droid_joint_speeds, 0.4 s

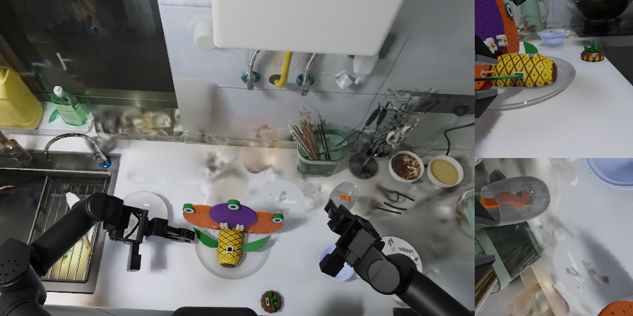R joints -53 -90 69 -130 54 0 40, 455 -314 173, 73 9 -68, 24 90 37, 31. L joints -57 54 -77 -80 -57 -58 17, 376 113 65, -3 -91 -42, 2 42 -91, 27. Camera 52 -26 1252, 45 0 -89, 5 -100 2

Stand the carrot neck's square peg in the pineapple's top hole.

[-0.19, 0.15, -0.17, 0.45, -0.15, -0.77, 0.10, 0.71, 0.00, 0.00, 0.00, 0.00, 0.00, 0.00, 0.00, 0.74]
